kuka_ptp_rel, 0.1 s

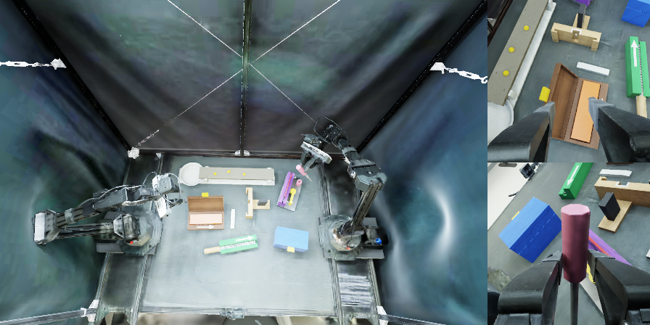R joints -83 20 6 50 114 -105, 265 -277 207, -72 60 -36, 69 57 -44, 22. L joints 20 -50 40 1 50 -1, 93 226 301, 26 -71 -65, -94 -34 -1, 30. Camera -218 -1 1239, 44 -1 -90, 2 -100 2

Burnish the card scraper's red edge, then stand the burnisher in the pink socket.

R: PTP_REL {A1 -1.42, A2 0.04, A3 1.83, A4 1.91, A5 -0.32, A6 -3.38}
R: GRIP(0.0)
L: GRIP(29.6)
